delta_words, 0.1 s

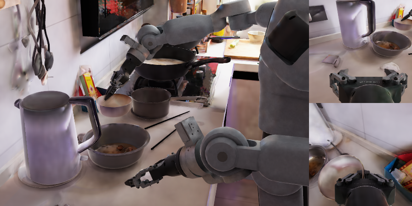R -183 558 1316, -57 69 -44, -48 16 86, 6. L -35 545 792, -61 56 56, 68 0 74, 102. Camera 655, 0 40 92, 100 -1 0

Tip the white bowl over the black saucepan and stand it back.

R left 2 down 39 near 5 tipaway 0 close 6
